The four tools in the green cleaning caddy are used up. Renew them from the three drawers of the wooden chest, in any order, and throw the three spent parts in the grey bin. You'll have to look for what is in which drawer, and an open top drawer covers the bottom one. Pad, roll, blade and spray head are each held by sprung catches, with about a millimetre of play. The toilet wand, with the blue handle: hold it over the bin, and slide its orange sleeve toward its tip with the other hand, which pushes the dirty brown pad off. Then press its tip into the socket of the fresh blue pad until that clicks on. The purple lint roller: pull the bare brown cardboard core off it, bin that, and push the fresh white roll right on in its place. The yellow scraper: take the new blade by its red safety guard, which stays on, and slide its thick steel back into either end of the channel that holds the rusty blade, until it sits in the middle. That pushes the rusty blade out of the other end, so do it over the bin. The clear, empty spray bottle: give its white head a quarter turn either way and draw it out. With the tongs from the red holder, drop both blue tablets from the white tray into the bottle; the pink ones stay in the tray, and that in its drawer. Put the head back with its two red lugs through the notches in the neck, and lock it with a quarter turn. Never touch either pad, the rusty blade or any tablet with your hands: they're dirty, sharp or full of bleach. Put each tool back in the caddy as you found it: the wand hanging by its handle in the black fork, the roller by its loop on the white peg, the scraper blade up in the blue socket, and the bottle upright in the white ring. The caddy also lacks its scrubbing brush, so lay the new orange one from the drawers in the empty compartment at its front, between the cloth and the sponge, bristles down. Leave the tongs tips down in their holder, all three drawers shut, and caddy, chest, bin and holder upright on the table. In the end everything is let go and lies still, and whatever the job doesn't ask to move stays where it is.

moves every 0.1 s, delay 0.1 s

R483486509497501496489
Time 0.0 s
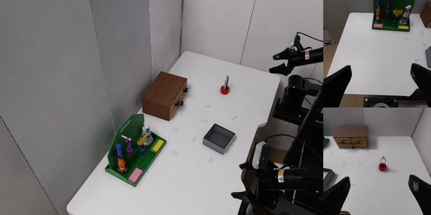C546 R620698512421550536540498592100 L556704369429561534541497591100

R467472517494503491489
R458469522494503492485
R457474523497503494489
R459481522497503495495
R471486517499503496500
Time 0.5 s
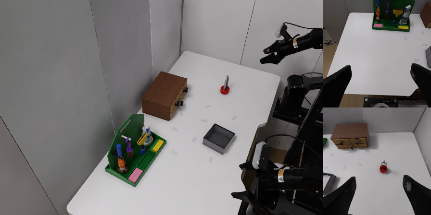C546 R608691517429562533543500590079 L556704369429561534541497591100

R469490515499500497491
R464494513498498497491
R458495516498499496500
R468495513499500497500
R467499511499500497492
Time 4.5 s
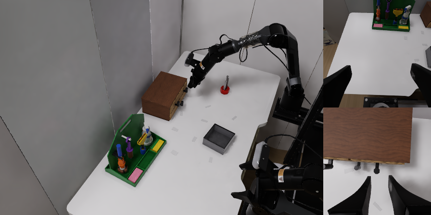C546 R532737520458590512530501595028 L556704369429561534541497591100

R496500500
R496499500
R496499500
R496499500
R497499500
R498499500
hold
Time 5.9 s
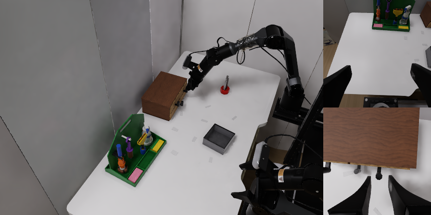C546 R530742520458590512529500596028 L556704369429561534541497591100

R495512502
R497504502
R499500502500500501486
R500499502500500501486
R501499501500500501493
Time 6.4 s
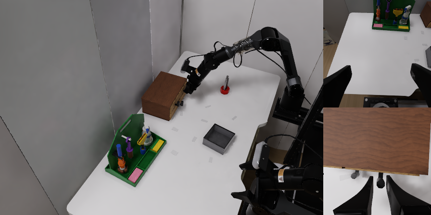C546 R528746520457590512529500596018 L556704369429561534541497591100

hold
hold
hold
R502500500500500500493
R501499500500500500493
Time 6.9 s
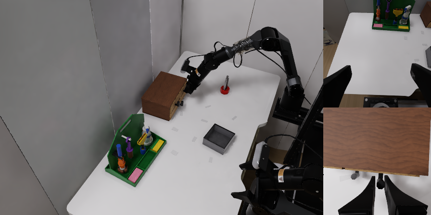C546 R528747520457589512529501596013 L556704369429561534541497591100

R501499500500500500495
R501499500500500500495
R501500500500500500495
hold
hold
R508500496499500498490
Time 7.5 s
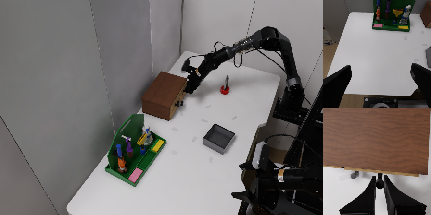C546 R528747520457589512529501596012 L556704369429561534541497591100

R517501493499500497490
R529502488498499494490
R537502484498499493490
R532502486498499493490
R534502486498499493490
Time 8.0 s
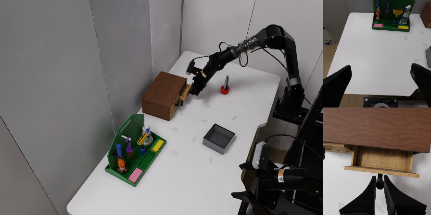C546 R536747516460591511527501596012 L556704369429561534541497591100

R534502485498499493490
R533502486498499493490
R523502490498500494490
R520501491498500494490
R520501492499500494490
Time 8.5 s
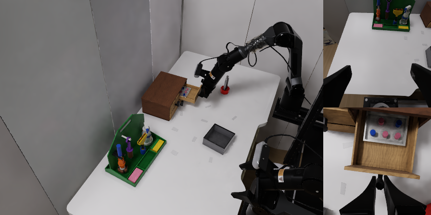C546 R547747511465593508526501597013 L556704369429561534541497591100

R520502492499500494490
R518502492499500495490
R516501493498500496490
R515501494499500496490
R514501494499500495490
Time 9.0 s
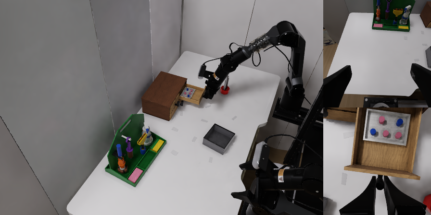C546 R552747509468594507525501597013 L556704369429561534541497591100

R513501494499500495490
R513502494499501496490
R511501496499501496490
R508501497499500497490
R506501497499500497490
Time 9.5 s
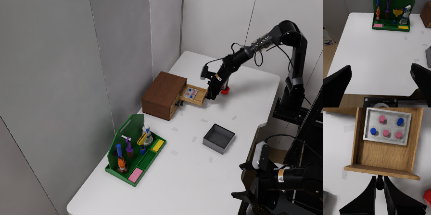C546 R555747508469595507525501597013 L556704369429561534541497591100

R506501498499501497490
R506501498499501497490
R505501498499501497490
R505501498
R504501499
R502501499
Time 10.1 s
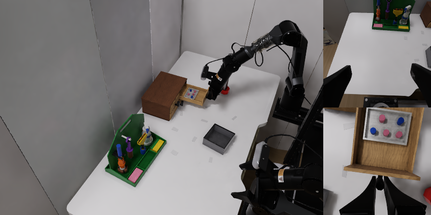C546 R556747507471595507525501597013 L556704369429561534541497591100

hold
hold
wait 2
R500500500500500500514
R500500501500500500511
R499500500500500500507
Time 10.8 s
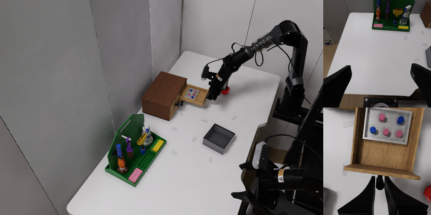C546 R557747507473596506525501597019 L556704369429561534541497591100

R496499501
R495499501
R495499501
R495482500500499503506
R496465500500498503506
R490461505501494508521
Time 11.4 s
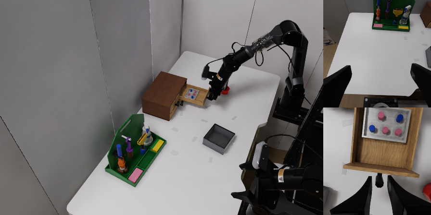C546 R557745507472596506525501597027 L556704369429561534541497591100

R485465510502491511518
R481472515504489515526
R477473517505488517518
R483481512504492512508
R492490506503495506500
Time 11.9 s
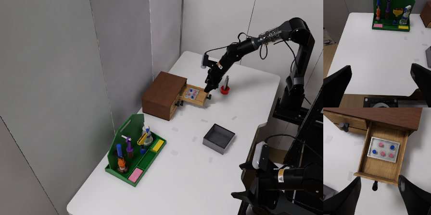C546 R550732511456590504514502599063 L556704369429561534541497591100

R498496502502498503500
R498497502
R499498501
hold
hold
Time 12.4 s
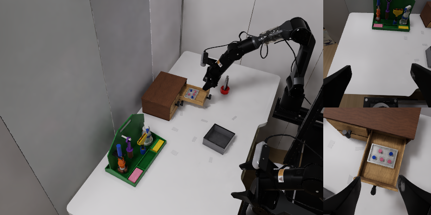C546 R548730512453588505512501599063 L556704369429561534541497591100

hold
hold
hold
hold
R496497506504499502500 L492488503500499498492
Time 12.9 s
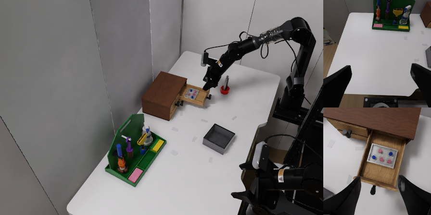C546 R549730512452588505511501599063 L556704369429561534541497591100

R491495510509497505500 L483476506499498497492
R488493513511497508500 L478467509500497497500
R486491509511495509500 L472464511500497498492
R485490505510494510500 L468466513500497498492
R485490501509493510500 L467469514499497498500
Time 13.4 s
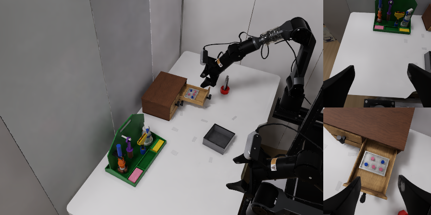C546 R545728517445582513506488599063 L550696371432566531538496592087

R485489495507491510500 L465472516499496498492
R485489491507490510500 L463475517499497498492
R486489489506489509500 L462477517500497498500
R487490485506488509500 L462481519500498498492
R487490483505487509500 L461484522500499498493
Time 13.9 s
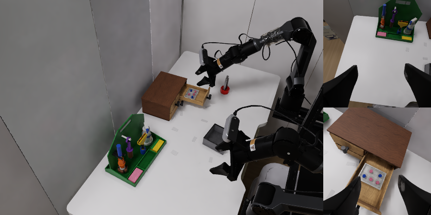C546 R539724516433573514495477597063 L536686377434571525533497594076

R488490482505487509500 L462486523
R489489481505487509500 L462489525500500499493
R490489480505486509500 L462492527500501499493
R491489479505487508500 L464494527499501499500
R492489478505487508500 L465497529499501499494
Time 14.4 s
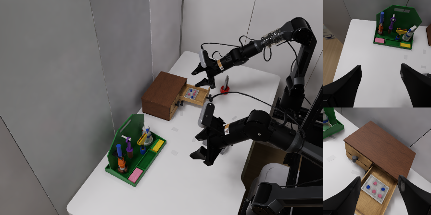C546 R535720509423563506481468593063 L522683386438575525533496594065

R493488478505486509500 L465499531499502499494
R493489478505486509500 L466501531
R494489476505486509500 L468503532500503499494
R496488475505486509500 L469505534500503499494
R497489475505487509500 L471506533
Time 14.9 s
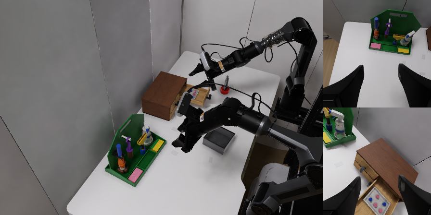C546 R532716501416553495468459585063 L509686398443578524535497594056

R499490473504486508500 L473509535500503499494
R500490472503485508500 L474511535500503499494
R501490472502486508500 L475511535500503500500
R504492469501485507500 L476513535500503500494
R506493468500485506500 L477515536500503500494
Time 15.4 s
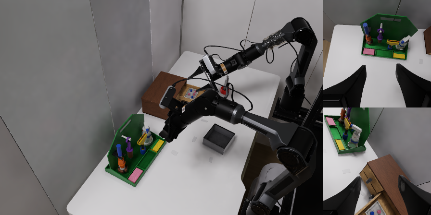C546 R532712492413544480457449575063 L499692411447581524539497592048

R508494468501485505500 L479515535500503500500
R511495467500484504500 L481517536500504500495
R513497466499484503500 L483519537500504500495
R514498467498484502500 L484519536500504500500
R516500467498484501500 L485521535500503500495
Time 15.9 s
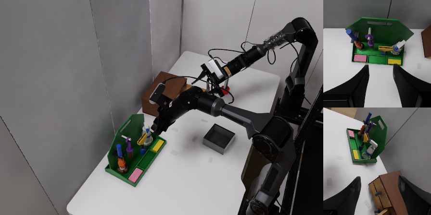C546 R535711479416539462446444562063 L492701425450583525543498590040

R519501467497484500500 L486522535500503500495
R520503468497484499500 L488522535500503500500
R523504470497484497500 L490523535500504500495
R524505471497484496500 L491524534500504500495
R524506473497485495500 L492523532500503500500
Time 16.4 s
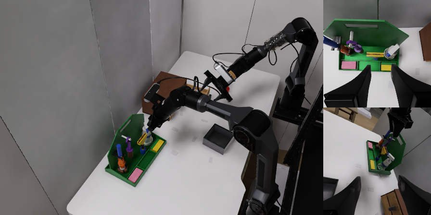C546 R543711467427538443433445549063 L488713438454585525547499589032

R517504480498490496500 L494515524
R515505485498492496500 L495511520501502501495
R514505487498493496500 L496509518501502502495
R514504488498493496500 L496509518
R512504490498494496500 L497509517501502501500
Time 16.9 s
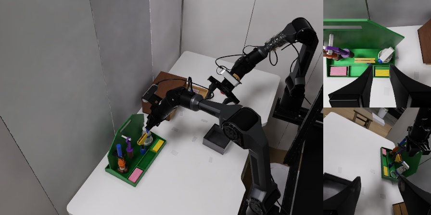C546 R551713460438540432424448539063 L486721445456586526549499587027

R510503491498496496500 L497506515
R508503492499497496500 L497504513
R507503493499497497500 L498503512
R507502493499497497500 L498503512501502501500
R507502493498497497500 L498503512
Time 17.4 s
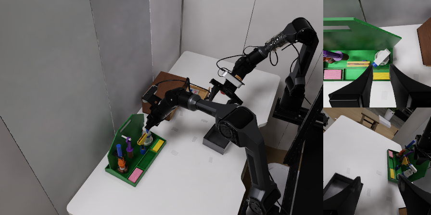C546 R554714458444542429420450534063 L486725449457586526550499587027

R506502494498498497500 L498503511
R504501495498499498500 L499501509
R502501496 L499498507
R501501497 L498497506
R500500497 L498496506
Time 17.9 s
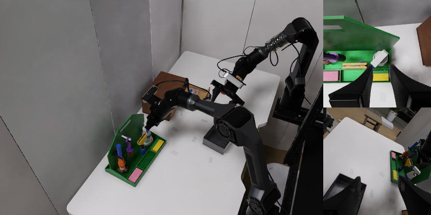C546 R556715456446542427419451532063 L486727450457587526550499586027

R500500498 L498496506
L498496506
L499497504
L500499502
hold
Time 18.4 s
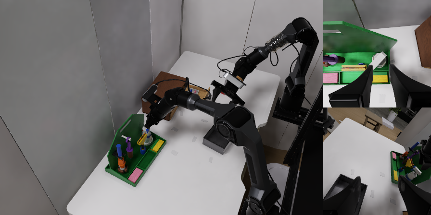C546 R556715456447542427418452532063 L485726452456586527551499586027

hold
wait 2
L499503497497507498500
L498507494495514497500
L498508492494520496500
L498509489493522495500
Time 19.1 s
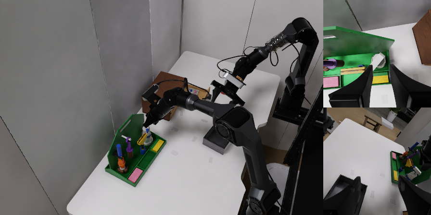C546 R556715456446542427418452532063 L485727452459587529559501581027

L499507491495523495500
L500505493496523495500
L500503495498524496500
L500502497500524497500
L500500498502524498500
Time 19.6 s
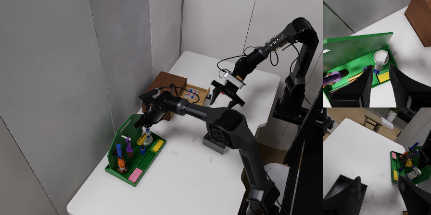C546 R556715456446542427418452532063 L483729450473590535582502558027

L500498499503524499500
L500496499504524501500
L500494500506524502500
L501495500504516501500
L503497500503509499500
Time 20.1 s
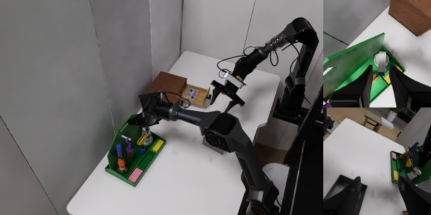C546 R556715456446542427418452532063 L482727450484587547596502529027

L503499499501503498500
L504500500501501497500
L504501499
L504500499
L503500499
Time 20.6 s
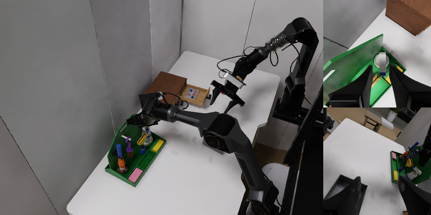C546 R556715456446542427418452532063 L482727450486586549597502525027

L502500499
hold
hold
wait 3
L501506501501494501500
L502511503502488501500
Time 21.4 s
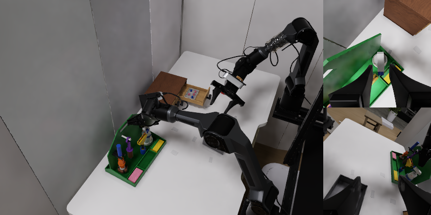C546 R556715456446542427418452532063 L483727450487586549597500525027

L500515504503486501500
L499512507503488502500
L498509507502491503500
L498505505501494503500
L498505505501497502500
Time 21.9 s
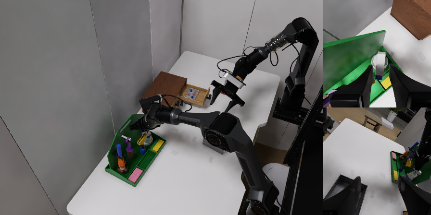C546 R556715456446542427418452532063 L483733451480585549592499539027

L498506505
L498508505
L498509506
L497508507
L497505507
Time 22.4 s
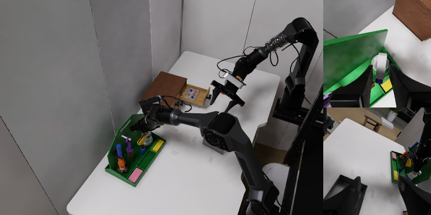C546 R556715456446542427418452532063 L482736452480585548592499540027

L497501506
L498499506
L498498505
L498498505
L498498504
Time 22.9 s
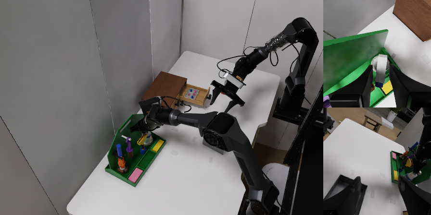C546 R556715456446542427418452532063 L482737453479585548592499540027

L499499502
hold
hold
hold
hold
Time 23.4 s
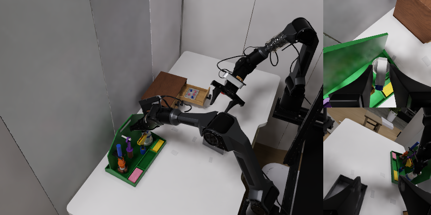C546 R556715456446542427418452532063 L481737453478584549591500540027

L500501500500499500484
L500501500500500500484
L500501500499500500493
L500501499
hold
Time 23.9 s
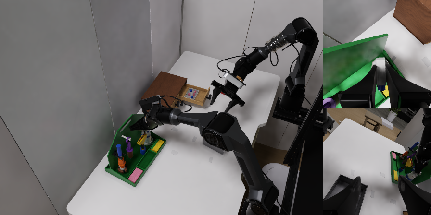C546 R556715456446542427418452532063 L481736454478584549591500541014

hold
L501501499500500500493
L501501499500500500493
L500501499500500500494
hold
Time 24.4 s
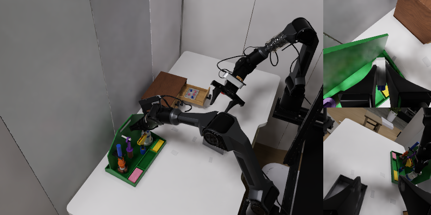C546 R556715456446542427418452532063 L481736454478584549591500541014

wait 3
L502489499
L503476499
L503475499
L502475500
L500479502
L500484502
L509483496
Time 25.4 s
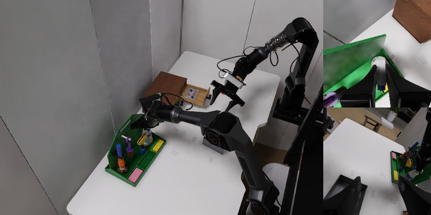C546 R556715456446542427418452532063 L482733453479585548591500541013

L518480491500501500490
L529476493499506502490
L536474499498512504490
L539475505497518506490
L540476508496522507490
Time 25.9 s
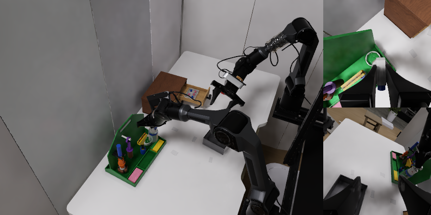C546 R556715456446542427418452532063 L491727451480585548594502535013

L539478508496524508490
L539480507495524508490
L539481505496524508490
L539481503496523508490
L539481501496524508490
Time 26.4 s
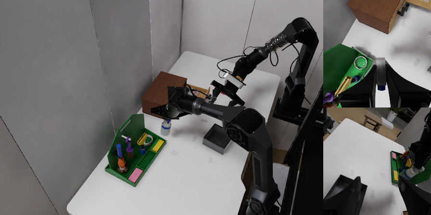C546 R556715456446542427418452532063 L507721454487587548599512503014

L539482501496524508490
L539482499496524508490
L538483498496524508490
L538484496497524508490
L538484495497524507490
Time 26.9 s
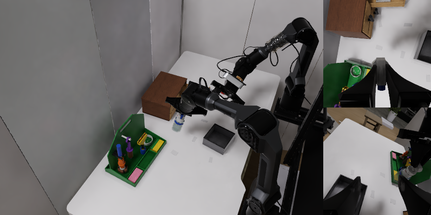C546 R556715456446542427418452532063 L522715454494588547593522471014

L538485493497523507490
L537486492497523507490
L536486490497524508490
L536487489497524508490
L536487488498524508490
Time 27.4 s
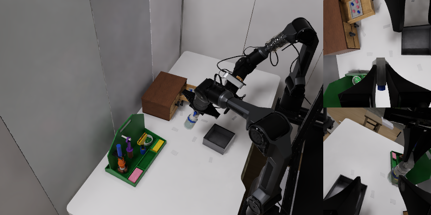C546 R556715456446542427418452532063 L536711452500589545576529442014

L535488487498524507490
L524491490498516505490
L521492490498515504490
L520492490499514504490
L521492489499515504490
